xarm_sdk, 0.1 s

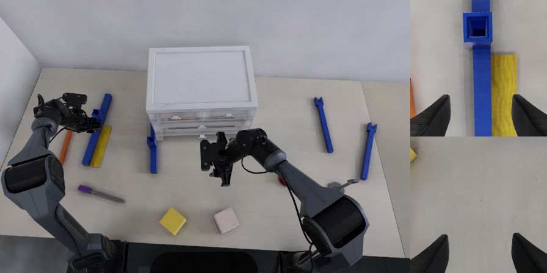R 273 -16 141, -1 41 -91, 99 12 4, 55. L 414 439 85, 27 0 -96, -10 -100 -2, 53. Camera 10 -6 937, 41 2 -91, 5 -100 0
right.set_servo_cartesian([272.6, -16.3, 141.2, 177.2, -24.2, 98.0])
right.set_gripper_position(477)
left.set_servo_cartesian([413.7, 438.6, 85.3, -178.7, -15.5, -5.8])
left.set_gripper_position(460)

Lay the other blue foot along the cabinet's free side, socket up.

right.set_servo_cartesian([272.6, -16.2, 141.1, 177.2, -24.2, 98.0])
right.set_gripper_position(479)
left.set_servo_cartesian([409.9, 437.7, 77.5, -179.3, -14.7, -4.8])
left.set_gripper_position(472)
